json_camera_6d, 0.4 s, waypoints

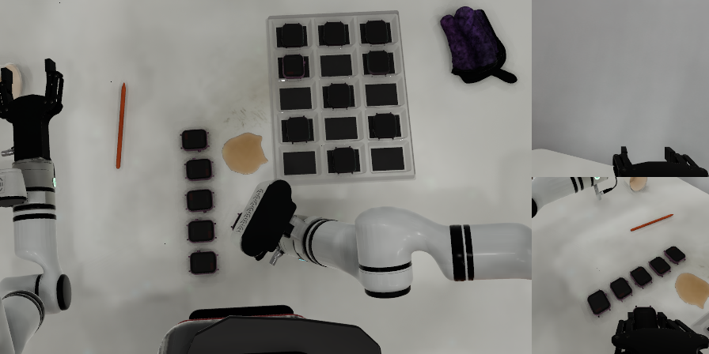R -25 75 991, -47 -3 88, 46 -86 21, 38. L -348 -152 952, -13 -96 24, 97 -17 -15, 62. Camera 1033, 0 -23 -97
{"right": {"position": [-0.025, 0.075, 0.991], "rotation": [-0.753, -0.508, -0.417, 0.462, -0.861, 0.214], "gripper": 0.038}, "left": {"position": [-0.348, -0.152, 0.952], "rotation": [-0.186, -0.217, -0.958, 0.974, -0.168, -0.151], "gripper": 0.062}}

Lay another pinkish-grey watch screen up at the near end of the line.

{"right": {"position": [-0.067, 0.137, 0.974], "rotation": [-0.835, -0.258, -0.486, 0.152, -0.957, 0.247], "gripper": 0.025}, "left": {"position": [-0.348, -0.152, 0.952], "rotation": [-0.186, -0.217, -0.958, 0.974, -0.168, -0.151], "gripper": 0.062}}
